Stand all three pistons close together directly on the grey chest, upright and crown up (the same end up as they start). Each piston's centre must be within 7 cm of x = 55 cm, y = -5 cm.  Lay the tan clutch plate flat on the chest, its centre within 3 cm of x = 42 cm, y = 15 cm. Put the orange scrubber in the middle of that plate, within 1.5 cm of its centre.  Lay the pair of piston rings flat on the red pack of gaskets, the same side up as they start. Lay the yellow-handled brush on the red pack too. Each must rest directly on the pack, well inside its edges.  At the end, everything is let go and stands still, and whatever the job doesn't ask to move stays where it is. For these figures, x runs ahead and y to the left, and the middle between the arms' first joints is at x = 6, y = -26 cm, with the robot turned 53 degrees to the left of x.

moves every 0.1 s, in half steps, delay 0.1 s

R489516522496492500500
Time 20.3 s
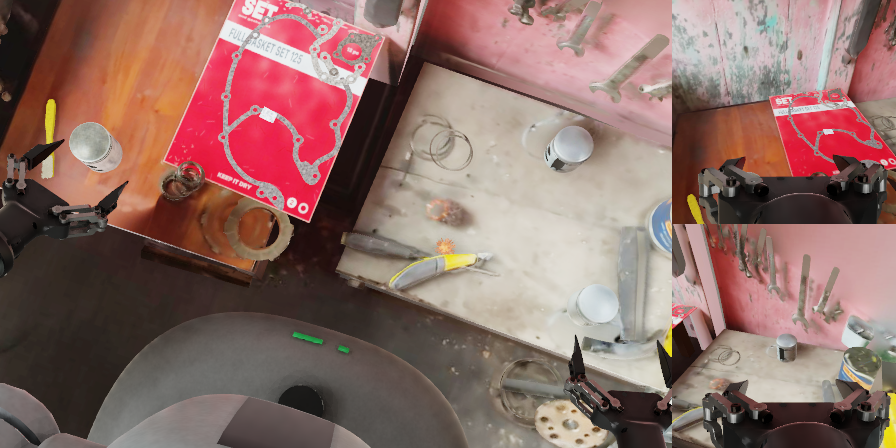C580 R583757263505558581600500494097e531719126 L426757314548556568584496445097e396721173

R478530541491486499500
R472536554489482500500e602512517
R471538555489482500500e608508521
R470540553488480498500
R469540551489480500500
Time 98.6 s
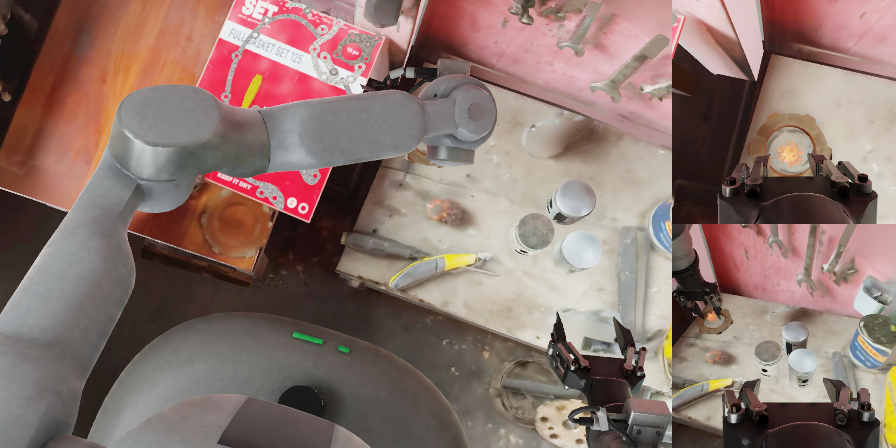C580 R579773269507573568600499492071e610656156 L536815337504598521600498491042e453707304

L503432475
L502436469
L502438467
L500440463
L498440464
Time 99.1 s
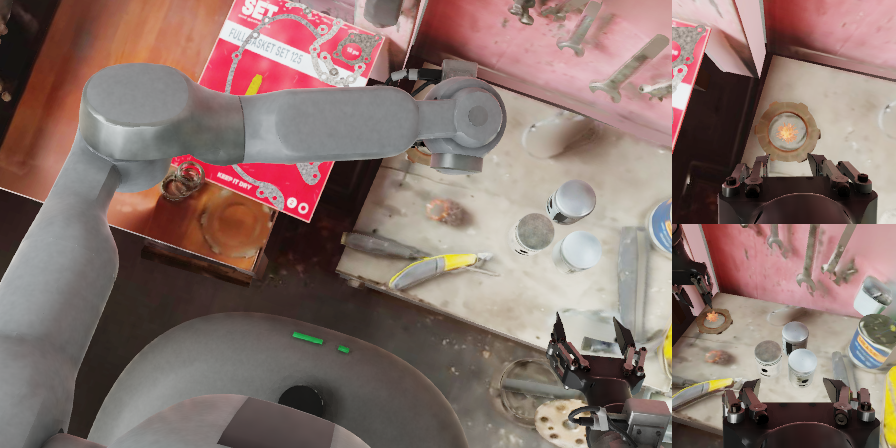C580 R579773269507573568600499492071e610656156 L536799330504598521600498492042e448702308

L498438464
L498438464
L500462478e494474511
L501486493e497482508
L494500502
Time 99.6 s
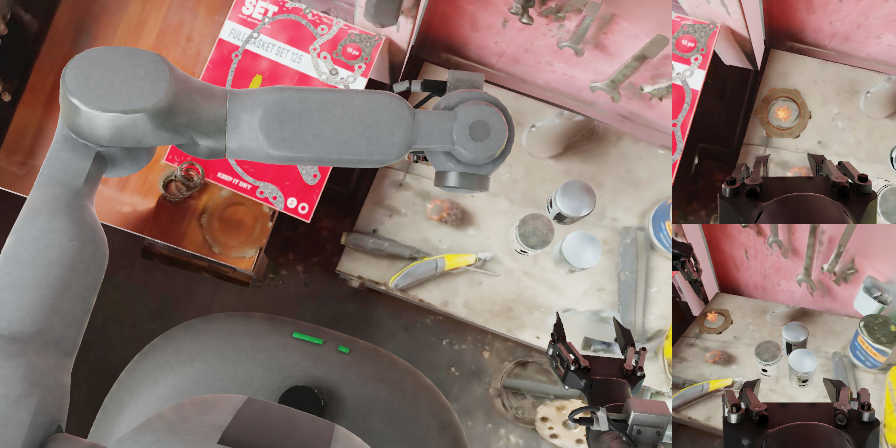C580 R579773269507573568600499492071e610656156 L536787323505598520600497491042e445698311

hold
hold
hold
hold
hold
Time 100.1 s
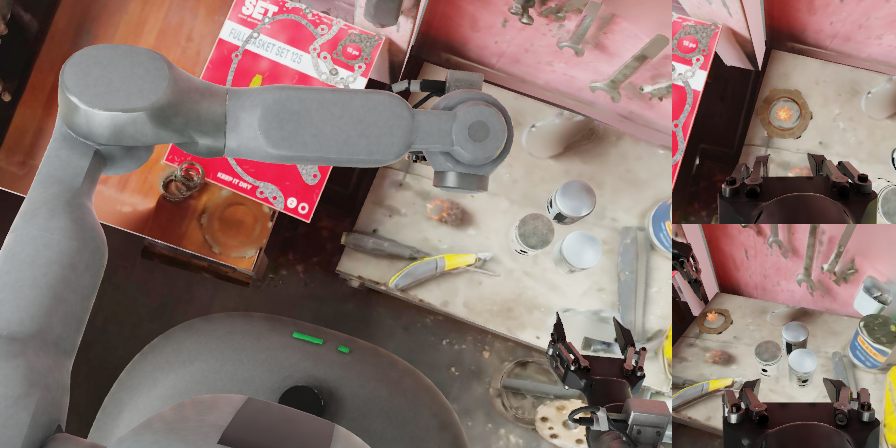C580 R579773269507573568600499492071e610656156 L536787323505598521600497491042e445697311

hold
hold
hold
hold
hold
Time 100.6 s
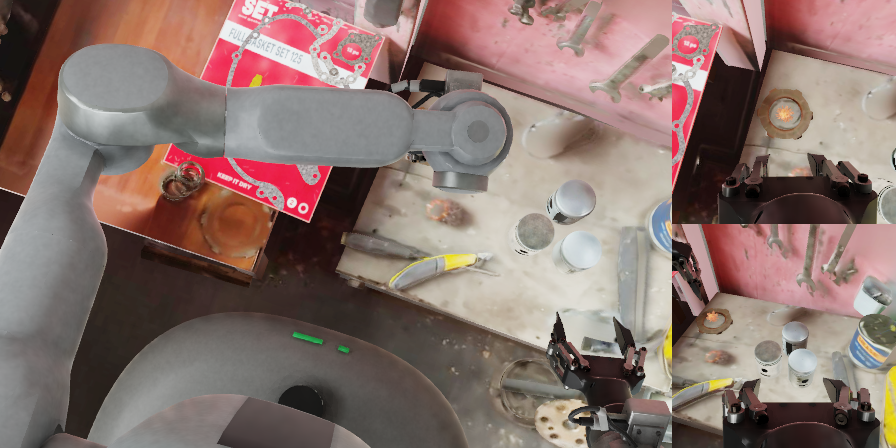C580 R579773269507573568600499492071e610656156 L536787323505598521600497491042e445697311

hold
hold
hold
hold
hold
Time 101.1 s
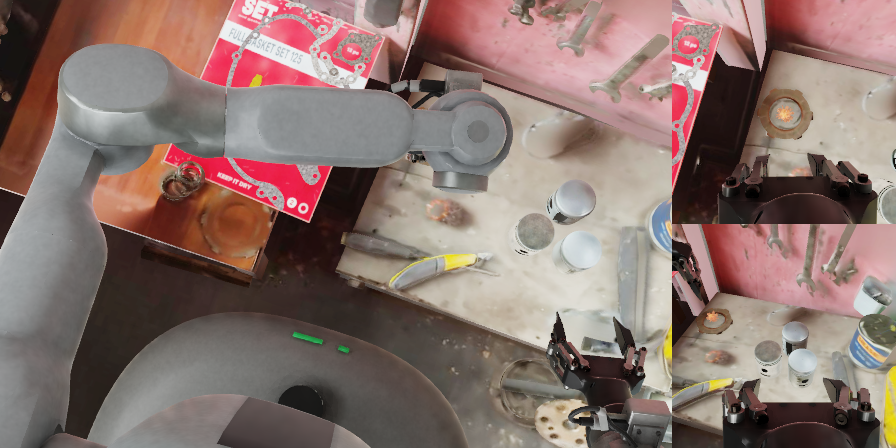C580 R579773269507573568600499492071e610656156 L536787323505598521600497491042e445697311

done
